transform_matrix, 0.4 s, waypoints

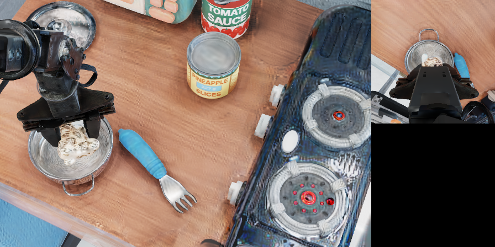R 240 85 56, 1 0 -100, 67 -74 1, 29. Camera 22 -177 666, 41 22 -88, 47 -88 0
matrix: 0.744 0.668 0.011 0.240 0.668 -0.744 -0.003 0.085 0.006 0.009 -1.000 0.056; gripper: 0.029

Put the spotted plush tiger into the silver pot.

matrix: 0.744 0.668 0.010 0.237 0.668 -0.744 -0.005 0.087 0.004 0.010 -1.000 0.051; gripper: 0.000
